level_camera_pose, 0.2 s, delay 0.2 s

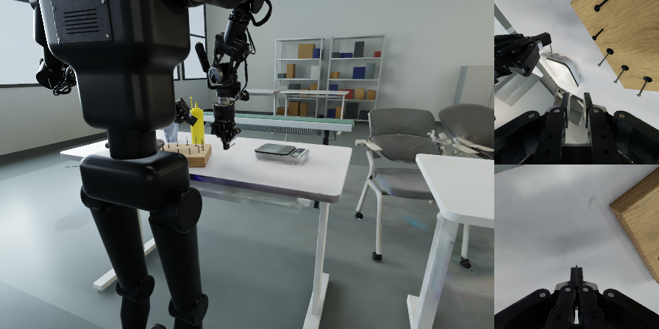R -77 258 1009, 1 97 24, -78 -14 60, 2. L -210 179 1090, 82 56 12, -51 61 60, 19. Camera 339, 0 31 95, 100 0 0
R481565502501597524422486560002 L447545522582556512449561560019

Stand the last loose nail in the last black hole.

R469562507472585545404475489000 L447545523582556512449561560020
